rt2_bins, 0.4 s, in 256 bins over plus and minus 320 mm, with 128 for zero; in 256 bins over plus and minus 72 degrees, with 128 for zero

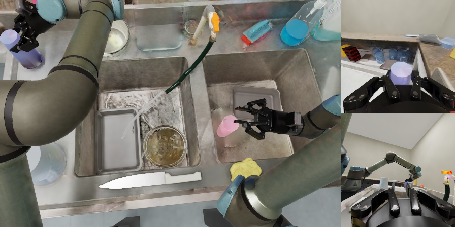R 380 -211 443, 17 95 25, 97 -21 14, 37. L 713 524 433, -23 85 -47, 97 26 0, 63. Camera 163 59 1175, 31 -7 -95, -10 -99 4

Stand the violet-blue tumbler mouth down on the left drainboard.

0 128 128 128 128 128 128 149 128 127 123 129 129 128 188
